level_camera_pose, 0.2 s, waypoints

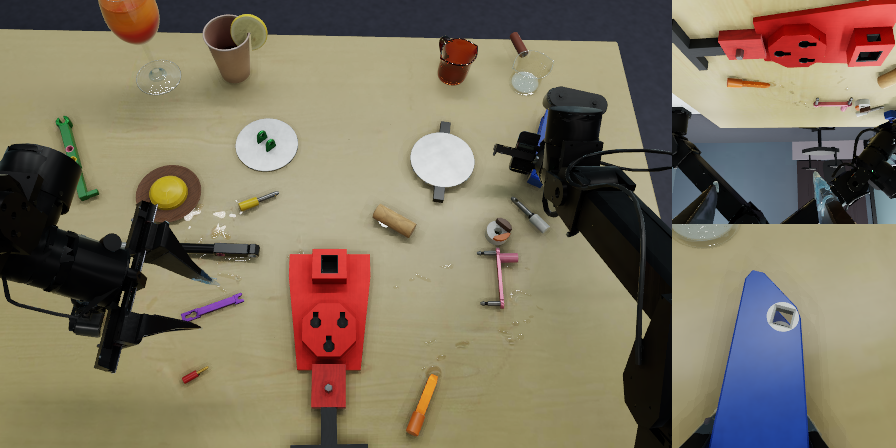R 327 732 465, 21 70 68, 96 0 -29, 36. L -145 553 169, 74 67 -7, 8 1 100, 49. Camera 746, 0 91 42, 100 0 0
R582683366521570568596500471036 L464638292574567493508501600049

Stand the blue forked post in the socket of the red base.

R582681366521571568596500471000 L464638292574567493508501600048
